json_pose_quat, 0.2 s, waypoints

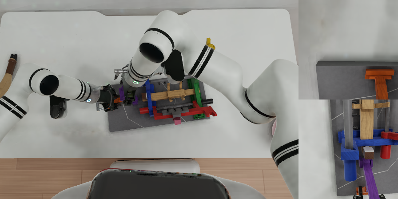R 323 88 177, -5 31 -95, -99 -12 1, 57. L 320 130 69, 4 -39 -92, 99 12 -1, 24. Camera 145 3 861, 22 1 -98, -2 -100 -2
{"right": {"position": [0.323, 0.088, 0.177], "rotation": [0.104, -0.739, 0.654, 0.123], "gripper": 0.057}, "left": {"position": [0.320, 0.130, 0.069], "rotation": [0.148, 0.649, 0.734, -0.135], "gripper": 0.024}}

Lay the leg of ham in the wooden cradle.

{"right": {"position": [0.322, 0.081, 0.196], "rotation": [0.115, -0.745, 0.645, 0.125], "gripper": 0.059}, "left": {"position": [0.318, 0.142, 0.086], "rotation": [0.148, 0.644, 0.739, -0.134]}}
